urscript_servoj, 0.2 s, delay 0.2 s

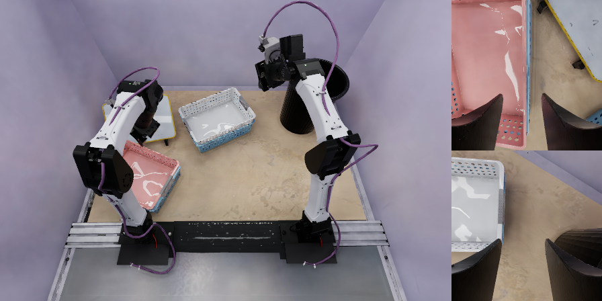R joints 15 119 132 -51 -8 -14, 519 -151 275, 70 33 -63, 49 -87 9, 53. L joints -8 103 100 -88 -31 -71, 317 315 175, 3 50 -87, 89 -41 -21, 48. Camera -110 10 857, 48 -1 -87, 0 -100 0
servoj([0.2558, 2.0794, 2.2982, -0.8972, -0.1368, -0.2518]) # right
rq_move(109) # right
servoj([-0.1384, 1.8033, 1.7508, -1.5274, -0.5343, -1.2397]) # left
rq_move(124) # left

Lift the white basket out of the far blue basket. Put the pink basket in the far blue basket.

servoj([0.2951, 2.2157, 2.2932, -0.7276, -0.1859, -0.0759]) # right
rq_move(114) # right
rq_move(126) # left
